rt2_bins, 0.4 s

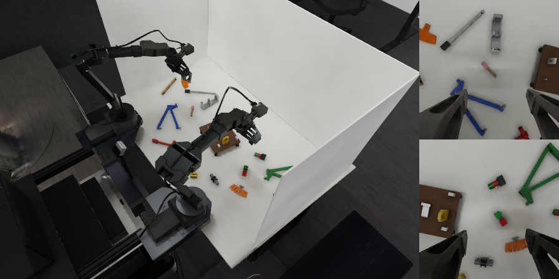R 337 -233 273, 39 4 -92, 3 -100 -3, 67. L 334 227 275, 39 -2 -92, 2 -100 3, 67. Camera -222 -696 1231, 36 46 -81, 79 -61 0

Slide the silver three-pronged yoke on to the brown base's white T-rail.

0 132 128 126 129 126 126 0 133 128 126 128 125 128 0
